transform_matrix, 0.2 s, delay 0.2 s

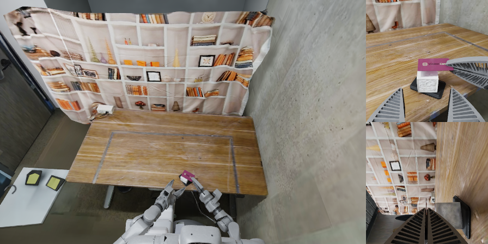R 455 -12 80, 79 61 1, -1 3 -100, 1. L 410 88 80, 75 -44 -50, -51 -86 -1, 83. Camera -69 68 1366, 63 0 -78, 3 -100 2
right matrix: 0.613 -0.010 0.790 0.455 -0.789 0.029 0.613 -0.012 -0.029 -1.000 0.010 0.080; gripper: 0.001
left matrix: 0.422 -0.509 0.750 0.410 -0.259 -0.861 -0.439 0.088 0.869 -0.009 -0.495 0.080; gripper: 0.083

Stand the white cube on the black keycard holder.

right matrix: 0.612 -0.001 0.791 0.459 -0.790 0.007 0.612 -0.002 -0.006 -1.000 0.003 0.076; gripper: 0.000
left matrix: 0.425 -0.509 0.748 0.404 -0.255 -0.861 -0.441 0.090 0.868 -0.003 -0.496 0.084; gripper: 0.085
